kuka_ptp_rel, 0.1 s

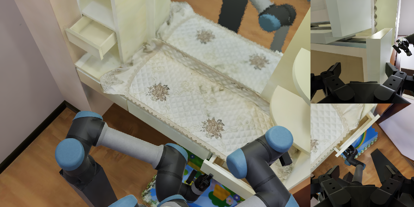R joints -205 -116 117 -90 -89 17, 332 -310 310, -1 2 -100, -67 -74 -1, 85. L joints -250 17 67 -157 68 159, 418 -192 -145, 44 -13 89, -90 -7 43, 85. Camera -157 -233 1422, 40 29 -87, 58 -81 0

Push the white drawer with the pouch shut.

L: PTP_REL {A1 0.62, A2 0.04, A3 -0.76, A4 0.88, A5 0.18, A6 -0.63}
L: GRIP(84.9)
